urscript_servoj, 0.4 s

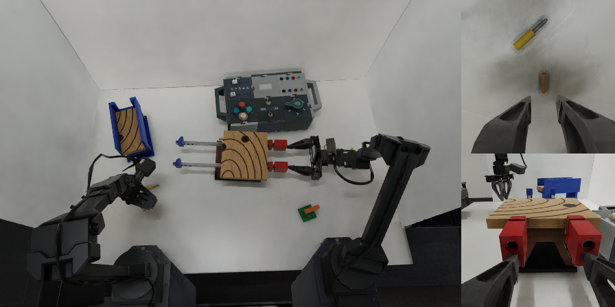R joints -17 48 26 -101 -92 15, 352 -180 94, 8 100 -1, 100 -8 1, 66. L joints 8 -1 57 -1 32 38, 227 326 70, 3 0 -100, -50 -87 -2, 24. Camera -20 32 1017, 39 -1 -92, -4 -100 -1
servoj([-0.2990, 0.8296, 0.4482, -1.7676, -1.6029, 0.2669]) # right
rq_move(5) # right
servoj([0.1332, -0.0227, 0.9879, -0.0214, 0.5567, 0.6695]) # left
rq_move(165) # left

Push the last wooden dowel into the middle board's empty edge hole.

rq_move(1) # right
servoj([0.1664, 0.0358, 1.0176, -0.0214, 0.5025, 0.6526]) # left
rq_move(162) # left
